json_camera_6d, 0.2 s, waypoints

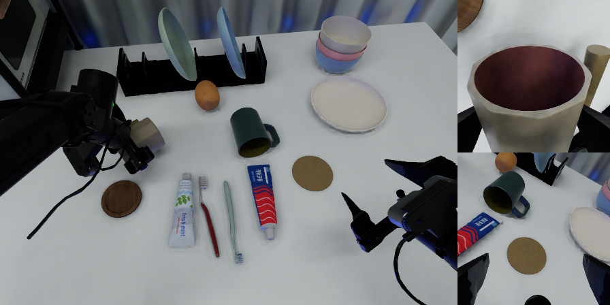R 229 48 459, -33 -42 85, 80 -60 2, 88. L -211 -23 645, 12 16 98, -62 -76 20, 80. Camera 598, 0 -54 -84
{"right": {"position": [0.229, 0.048, 0.459], "rotation": [-0.498, -0.685, -0.532, 0.802, -0.597, 0.018], "gripper": 0.088}, "left": {"position": [-0.211, -0.023, 0.645], "rotation": [-0.779, 0.628, -0.002, -0.615, -0.763, 0.198], "gripper": 0.080}}

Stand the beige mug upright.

{"right": {"position": [0.210, 0.024, 0.454], "rotation": [-0.822, -0.391, -0.413, 0.478, -0.869, -0.126], "gripper": 0.088}, "left": {"position": [-0.205, -0.033, 0.635], "rotation": [-0.946, 0.298, 0.125, -0.296, -0.955, 0.034], "gripper": 0.039}}
